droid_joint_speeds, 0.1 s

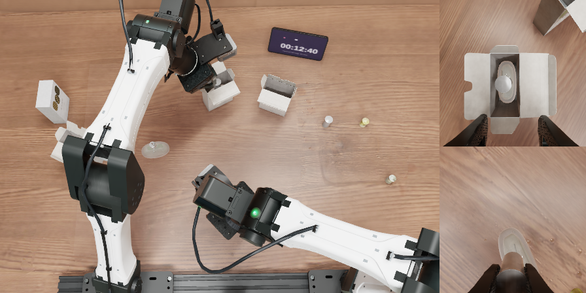R joints 62 88 56 -41 5 18, 168 34 91, 25 24 -94, 69 -72 0, 18. L joints -16 122 116 -67 19 45, 447 68 169, 18 -41 -90, -90 -44 2, 38. Camera 31 36 905, 32 1 -95, -1 -100 -1

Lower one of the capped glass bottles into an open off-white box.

[0.03, 0.01, 0.17, -0.04, 0.00, 0.03, 0.85, 0.00, 0.00, 0.00, 0.00, 0.00, 0.00, 0.60]
